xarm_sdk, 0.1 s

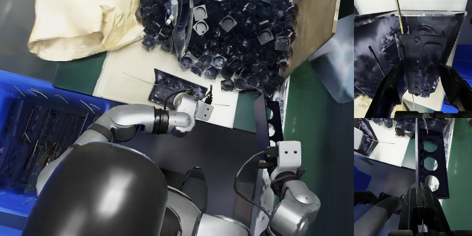R 198 -269 146, 65 19 -74, 27 -96 -1, 2. L 313 -4 39, 36 14 -92, -93 16 -34, 51. Camera 92 -47 757, 22 6 -97, 24 -97 -1
right.set_servo_cartesian([198.0, -268.8, 145.8, -179.5, -42.5, 15.5])
right.set_gripper_position(26)
left.set_servo_cartesian([313.5, -4.0, 39.1, -159.8, 10.9, -95.7])
left.set_gripper_position(538)

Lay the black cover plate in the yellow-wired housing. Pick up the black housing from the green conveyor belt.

right.set_servo_cartesian([198.2, -268.6, 145.9, -179.5, -42.5, 15.4])
right.set_gripper_position(0)
left.set_servo_cartesian([314.0, -4.0, 36.3, -159.9, 11.2, -96.0])
left.set_gripper_position(382)
